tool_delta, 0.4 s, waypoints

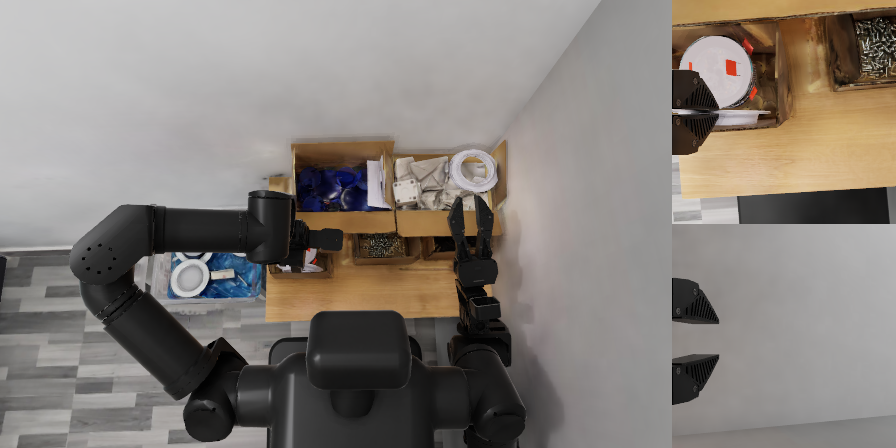R 266 811 311, -14 -47 87, 99 -10 10, 30. L -104 1043 236, 0 100 0, -8 0 -100, 3. Camera 1176, -1 95 31, 100 1 0

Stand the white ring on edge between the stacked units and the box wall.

R500500500500500500501 L500500504499500500513
